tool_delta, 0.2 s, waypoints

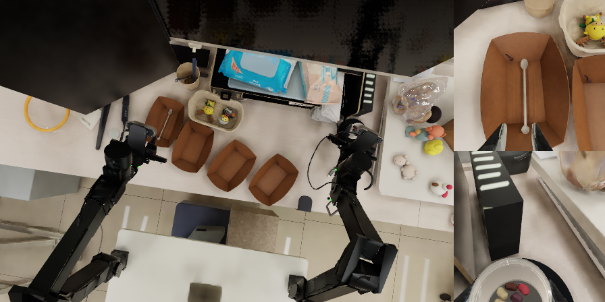R 439 889 124, 44 40 81, 88 0 -47, 50. L -237 822 94, 24 71 66, 94 0 -35, 22. Camera 938, 0 100 6, 100 0 0

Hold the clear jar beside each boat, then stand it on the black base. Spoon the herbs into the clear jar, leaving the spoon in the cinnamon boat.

R500500500500500500464 L500500500500500500500
